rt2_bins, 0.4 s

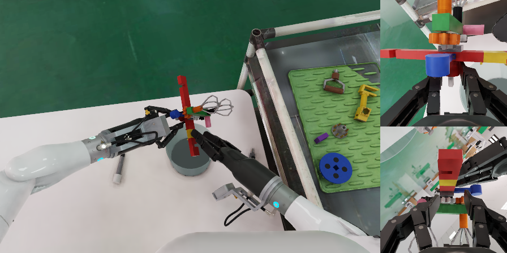R 546 -28 264, 68 68 -27, -32 60 73, 36. L 608 24 243, 52 -72 -46, -84 -34 -43, 24. Camera 235 -3 1037, 40 1 -92, 2 -100 0

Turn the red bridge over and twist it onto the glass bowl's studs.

0 113 116 132 96 102 149 70 128 128 128 128 128 128 255
